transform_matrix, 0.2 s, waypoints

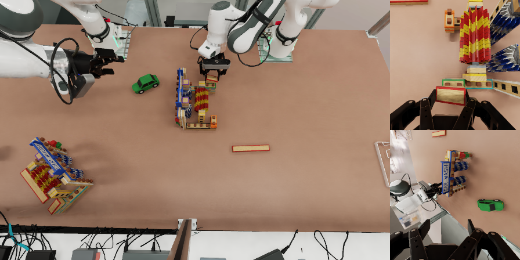R 403 -264 373, -46 59 -66, 10 -71 -70, 82. L 269 109 104, 25 -1 -97, 0 -100 1, 63. Camera 839 24 935, -32 0 -95, -1 100 0
right matrix: 0.881 0.098 -0.463 0.403 0.388 -0.709 0.589 -0.264 -0.271 -0.698 -0.663 0.373; gripper: 0.082
left matrix: 0.968 0.000 0.249 0.269 0.003 -1.000 -0.011 0.109 0.249 0.011 -0.968 0.104; gripper: 0.063

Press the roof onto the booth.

right matrix: 0.881 0.095 -0.463 0.403 0.384 -0.714 0.585 -0.264 -0.275 -0.694 -0.666 0.373
left matrix: 0.968 0.006 0.252 0.273 0.006 -1.000 0.001 0.103 0.252 0.000 -0.968 0.107; gripper: 0.024
